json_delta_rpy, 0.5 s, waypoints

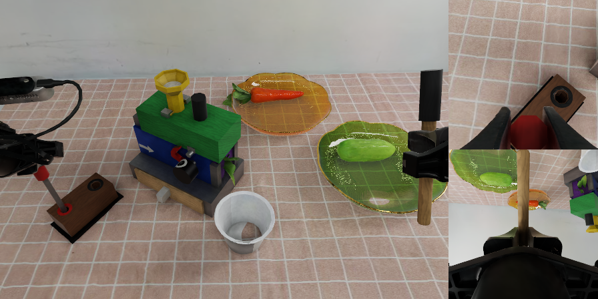R 277 -205 270, 84 13 -53, -15 99 0, 13. L 347 317 181, 62 7 -78, 11 -99 0, 19. Camera 13 19 529, 70 1 -71, -1 -100 -3

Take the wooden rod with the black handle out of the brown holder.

{"right": {"position": {"x": -0.1, "y": 0.1, "z": -0.1}, "grip": 0.00}, "left": {"position": {"x": 1.0, "y": -0.5, "z": -23.1}, "rotation": {"roll": -0.1, "pitch": 0.5, "yaw": 0.1}, "grip": 0.00}}
